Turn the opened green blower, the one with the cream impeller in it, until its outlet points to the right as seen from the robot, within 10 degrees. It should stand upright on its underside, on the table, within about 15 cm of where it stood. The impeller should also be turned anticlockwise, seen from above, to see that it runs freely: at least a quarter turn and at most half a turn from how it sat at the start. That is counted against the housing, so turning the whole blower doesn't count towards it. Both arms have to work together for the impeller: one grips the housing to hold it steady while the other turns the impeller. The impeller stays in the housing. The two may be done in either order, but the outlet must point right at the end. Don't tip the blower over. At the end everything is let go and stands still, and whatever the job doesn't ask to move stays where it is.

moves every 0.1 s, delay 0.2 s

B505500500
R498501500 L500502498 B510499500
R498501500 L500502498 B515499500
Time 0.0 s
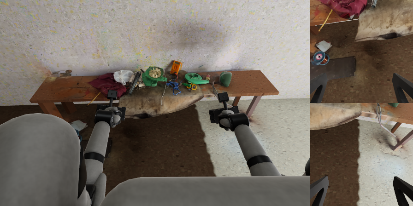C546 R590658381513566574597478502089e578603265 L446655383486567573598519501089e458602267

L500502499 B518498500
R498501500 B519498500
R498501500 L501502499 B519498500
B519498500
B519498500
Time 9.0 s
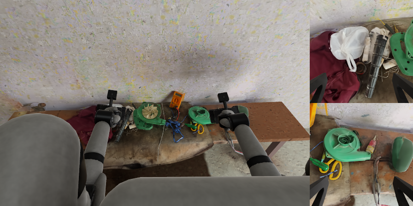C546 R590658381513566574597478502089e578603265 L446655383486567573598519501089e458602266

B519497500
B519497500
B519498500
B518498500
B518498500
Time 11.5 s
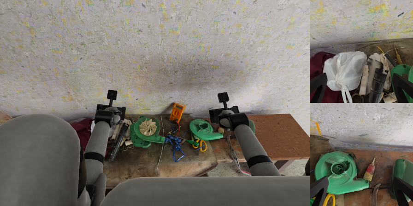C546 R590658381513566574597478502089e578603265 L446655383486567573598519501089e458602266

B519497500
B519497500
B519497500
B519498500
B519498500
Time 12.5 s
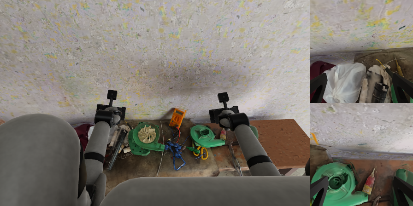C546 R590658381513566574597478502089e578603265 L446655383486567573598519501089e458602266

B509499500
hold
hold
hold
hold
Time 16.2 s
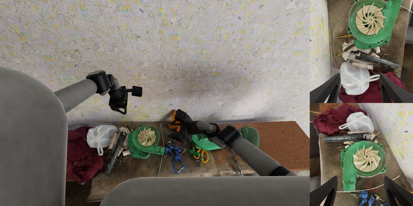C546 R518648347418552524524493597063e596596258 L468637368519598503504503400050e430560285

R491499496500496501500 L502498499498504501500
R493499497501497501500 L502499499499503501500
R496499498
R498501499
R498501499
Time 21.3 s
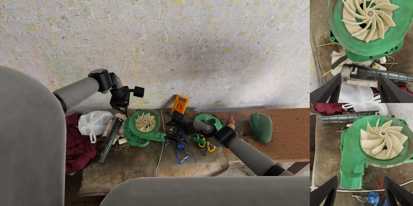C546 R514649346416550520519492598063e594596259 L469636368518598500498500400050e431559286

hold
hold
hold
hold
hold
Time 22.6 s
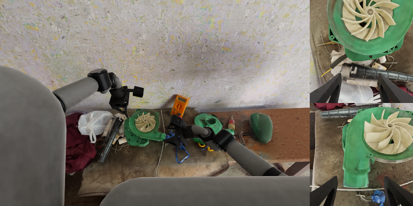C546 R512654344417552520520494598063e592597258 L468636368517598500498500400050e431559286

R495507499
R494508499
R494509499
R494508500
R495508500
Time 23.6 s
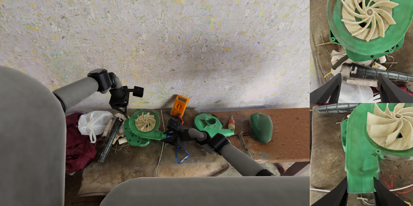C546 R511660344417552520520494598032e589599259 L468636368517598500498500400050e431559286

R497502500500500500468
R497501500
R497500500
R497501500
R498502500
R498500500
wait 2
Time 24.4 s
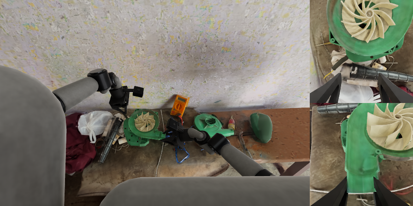C546 R510659344417552521520493598032e588599259 L468636368517598500498500400050e431559286

R501501502500497500490 L503501500500505501500
R503501504500494500490 L505501500501510501500
R507501508500490500490 L509501500502516502492
R511502511500487500490 L511503499501519503492
R509501510500489500490 L513504499501520503491
R507501508500492499490 L513504500501520503495
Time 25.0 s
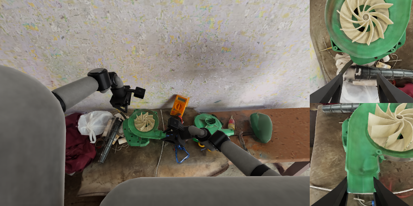C546 R511660346415551513510493599032e588598263 L470636368516599500483502401044e432559286

R505501505500496499490 L512505500501520503492
R504502502 L512505500501520503495
R504502501 L512506499501520503493
R503502501 L511507499501520503495
R503502501 L510509499501520504492
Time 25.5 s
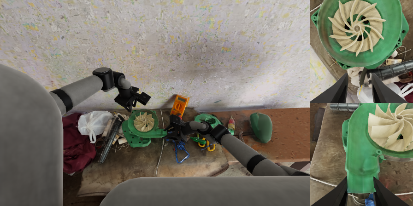C546 R513660348414551504501493600032e586597269 L476637369511599498451504413031e435559290

R503502500 L509510499502519503495
R503502500 L507507499501512502500
R503502500 L504507499501510502495
R503502500 L503507500501513502495
R502502500 L505509500501514501500
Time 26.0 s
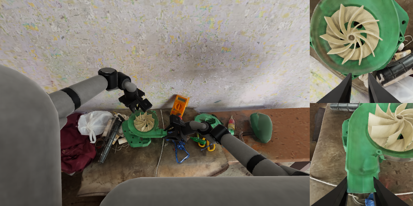C546 R513660348414551504501493600032e586597269 L479640368505600497428502430021e440559293

L505508501501513501500
L504506502501512501500
L503503502501507501500
L503501501
hold
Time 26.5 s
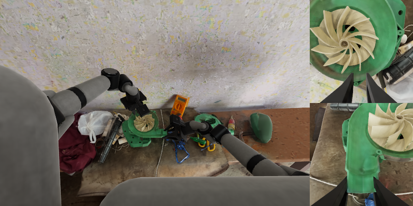C546 R513660348414551504501493600032e586597269 L479644368502600498416500446017e444560295

hold
L500506501
L499511501
L499517501
L500521500
L502521498500501499495
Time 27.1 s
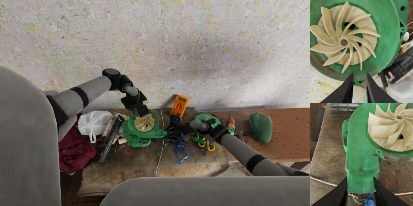C546 R513660348414551504501493600032e586597269 L479646370501600499415500447017e446561296

L504517498500501499495
L503509499499501500495
L503504499499501500495
L502502499500501500495
L500502499500501500495
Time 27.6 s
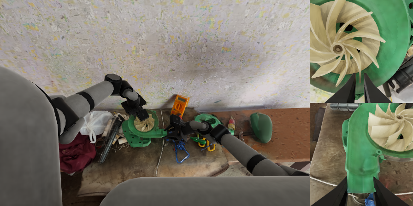C546 R513660348414551504501493600032e586597269 L479652370502600499415501448007e449564297

L500502499
L500502500
hold
L499502498500496500509
L498502497500492499500
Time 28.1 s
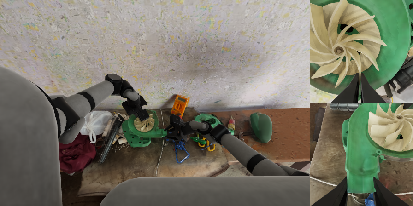C546 R513660348414551504501493600032e586597269 L479652369501600499414500448003e448564297

L496503494501486499500
L496503493501482499500
L496503491500482499500
L496503491500482499500
L497503491500482499500
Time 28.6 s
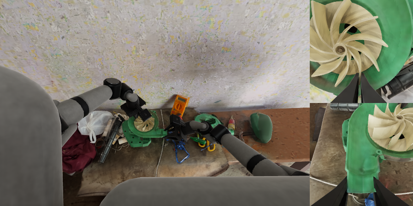C546 R513660348414551504501493600032e586597269 L478652368503600501427503432003e443565293

L498503490500482499500
L499503490500482499500
L499503490500482498500
L501503491500482498500
L501503491500482499500
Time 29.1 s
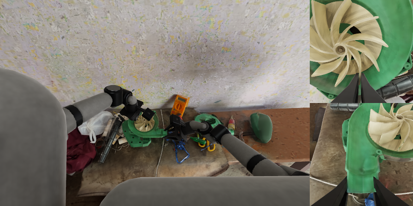C546 R513660348414551504501493600032e586597269 L478653364505600503453505412003e437567287

L502503491501482499500
L503503491501482498500
L503503492501482498500
L504503492500482498500
L505504492500482498500
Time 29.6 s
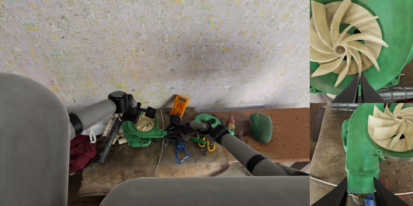C546 R513660348414551504501493600032e586597269 L478653360506600506485507401003e435570283

L505504492500482498500
L506504492501482498500
L507504492501482498500
L507504493500482498500
L508503494500482498500
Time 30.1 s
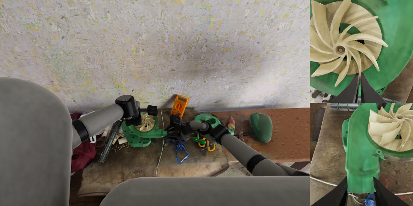C546 R513660348414551504501493600032e586597269 L480653357506599510518509402003e437575281

L509503494501482498500
L509503495501482498500
L509503496501482498500
L511503497501483498500
L508503498500490498500
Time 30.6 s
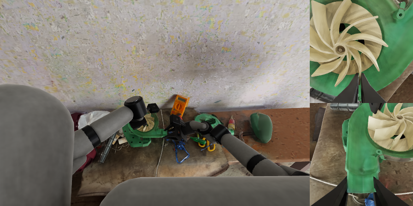C546 R513660348414551504501493600032e586597269 L483654354504599513549509413003e442582279

L509502498500490498500
L507502498501485498500
L508502498501490498500
L505503499500493499500
L504502499500492499500
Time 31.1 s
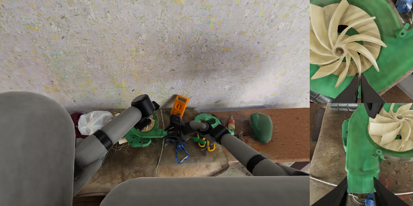C546 R513660348414551504501493600032e586597269 L486654353504599514569508428003e449589278

L505501500501495500500
L503501500
L501502500
L501502500
L501501499
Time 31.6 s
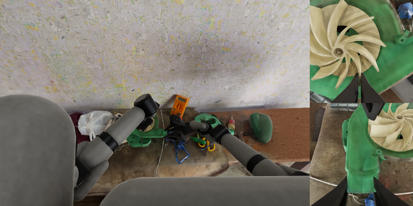C546 R513660348414551504501493600032e586597269 L487654353503599515574508434003e452591277

L501501500
L500502500
L501502500
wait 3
R500501500500500500528 L501501500500500499514
R500501500500500500528 L501501500500500499510
R500501500500500500525 L501501500500500500505
R499500500500500500507
hold
hold
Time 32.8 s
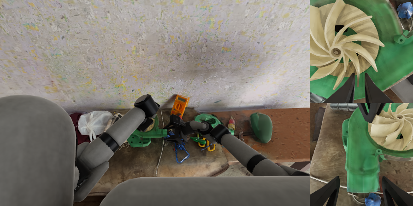C546 R513660348414551504501493600058e586596269 L487654353503599515574508434013e452592276

hold
R505497500 L499495498503500496500
R510495500 L499488498507501493500
R519487499 L496485495509501492500
R524480499 L496487491509501491500
R526475499 L487483483510501490513
R524475497 L478479475510502490513
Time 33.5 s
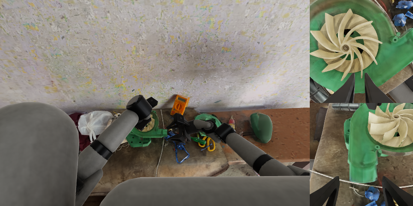C546 R519654348414551504501492600058e591594268 L487647353514595528575508434013e448595267

R515481497 L478490475506502493521
R509488497 L487502480502502495515
R504492497 L494504486501501496508
R503493498 L494500490502501497500
R503495499 L496499492502501497500
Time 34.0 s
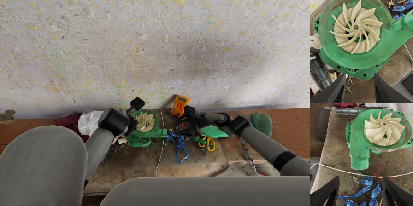C546 R526645348415552504501493600058e599590265 L478640346524588540575509434038e442599249

R503495499 L496500493501501497500
R503495499 L497502493500501497500
R503496499 L497501494501501498500
R502496499 L497500494501501498500
R501497499 L499501494
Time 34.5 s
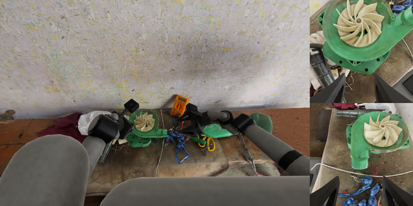C546 R528642348415552504501493600058e601588264 L474638344527586544575510435038e441600242

L501501496
L503501498
L502501499
L502501499
L502501499
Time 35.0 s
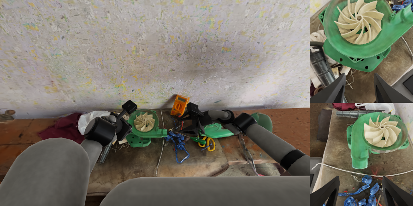C546 R528641348415552504501493600058e602588264 L473638342528585544575509435038e442600240

hold
hold
hold
hold
hold
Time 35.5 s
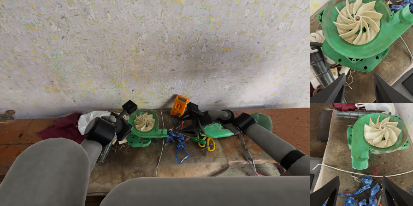C546 R528641348415552504501493600058e602588264 L473639342529585544575508434038e441600240

hold
hold
hold
hold
hold
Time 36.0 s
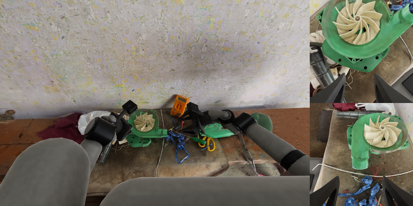C546 R528641348415552504501493600058e602588264 L474638342529585544575508434038e441600240

hold
hold
hold
hold
hold
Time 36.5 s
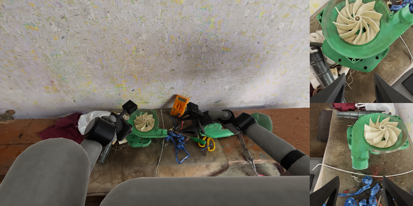C546 R528641348415552504501493600058e602588264 L474638342529585544575508434038e441600240

done
